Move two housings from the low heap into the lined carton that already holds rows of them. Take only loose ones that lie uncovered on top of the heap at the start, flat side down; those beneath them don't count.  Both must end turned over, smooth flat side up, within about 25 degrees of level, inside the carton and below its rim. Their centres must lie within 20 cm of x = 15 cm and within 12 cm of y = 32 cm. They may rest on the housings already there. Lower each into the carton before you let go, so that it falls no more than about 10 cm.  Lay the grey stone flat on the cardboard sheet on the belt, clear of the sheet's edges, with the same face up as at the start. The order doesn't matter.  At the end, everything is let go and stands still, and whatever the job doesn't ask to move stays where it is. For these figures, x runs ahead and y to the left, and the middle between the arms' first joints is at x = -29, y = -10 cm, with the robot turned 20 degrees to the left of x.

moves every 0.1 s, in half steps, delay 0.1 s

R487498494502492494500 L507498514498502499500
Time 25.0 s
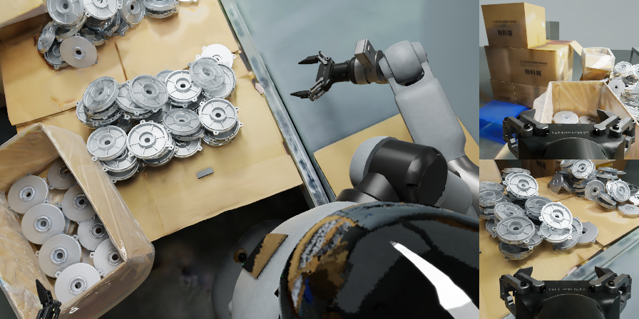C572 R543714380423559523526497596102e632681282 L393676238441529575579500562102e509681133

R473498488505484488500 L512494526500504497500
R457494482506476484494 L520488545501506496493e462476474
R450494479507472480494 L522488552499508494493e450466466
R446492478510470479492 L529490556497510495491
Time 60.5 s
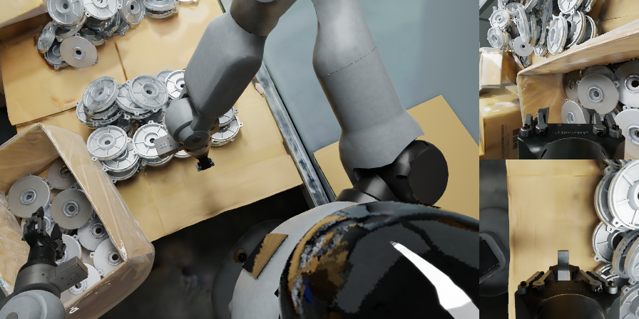C572 R481727319501600499462501592019e524580346 L393696279464564568529577443058e432627141

R503486503 L504488498
L504504495
L504506495
L504506495
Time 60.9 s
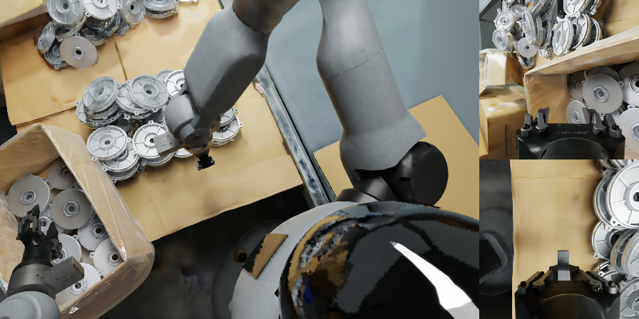C572 R482726319501600500461500592019e524575344 L393694279464563568529577443058e433627140

L502504494
L502504494
L504504495
L503504497
L503504497
L503504497
L503504497
L503504497
L503504497
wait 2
R502500504e502500501
R508502515500504500490e507498504
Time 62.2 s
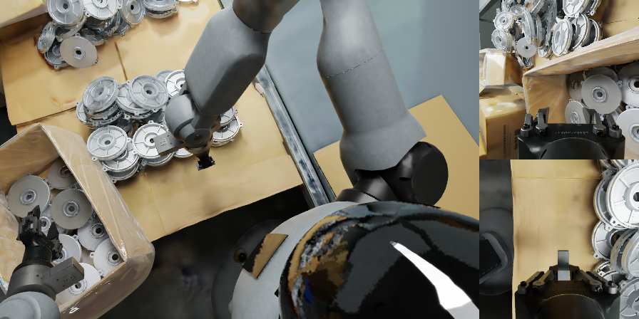C572 R482726320501600500462500592019e525575344 L394695279464564568529577443058e433627140

R517504533501512498490e513496506
R529504550500518497490e522492508
R540504565500524497490e528490510
R548504579501530496490e534488513
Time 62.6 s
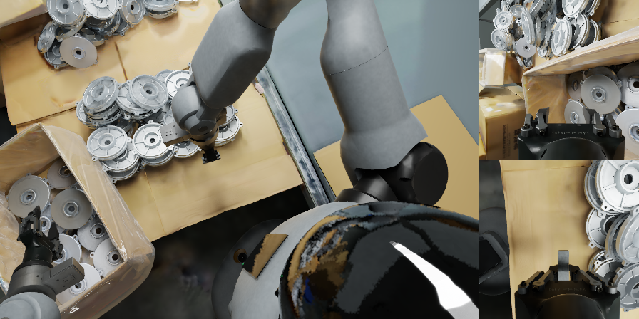C572 R488727327502600499472501596019e528574345 L394695279464564568529577443058e433627139

R560504587501536496490e538488514
R569504595501540496490e544488513
R583504601500544497490e548488514
R593502601500548497490e554488514
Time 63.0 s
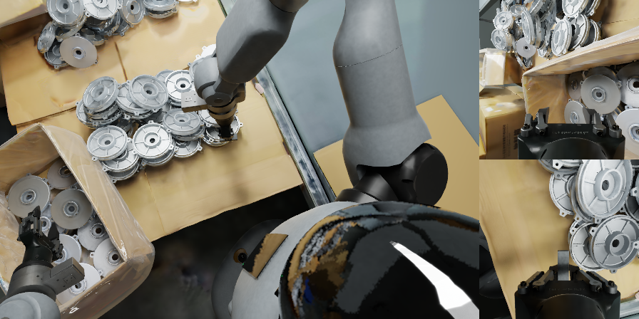C572 R502728345505600497499503600019e537571347 L394695279464564568529577443058e433627139

R606500601500550497490e560488516
R614500595498554499490e564490514
R625502591499556502490e567492514
R634502583499558502490e568494512
